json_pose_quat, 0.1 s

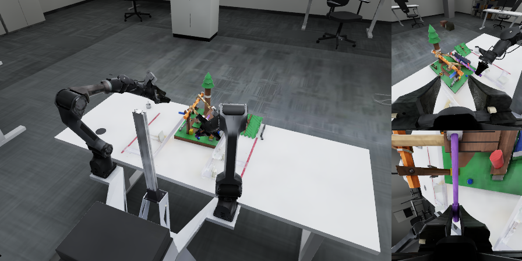R 315 -46 112, -1 71 -71, 1 -71 -71, 13. L 322 132 278, 63 -58 -52, -68 -73 0, 60. Camera -614 -423 926, 72 31 -62, 38 -92 -1
{"right": {"position": [0.315, -0.046, 0.112], "rotation": [0.382, -0.924, -0.007, 0.004], "gripper": 0.013}, "left": {"position": [0.322, 0.132, 0.278], "rotation": [0.177, 0.812, -0.319, 0.456], "gripper": 0.060}}

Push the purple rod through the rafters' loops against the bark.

{"right": {"position": [0.336, -0.046, 0.112], "rotation": [0.382, -0.924, -0.008, 0.003], "gripper": 0.000}}
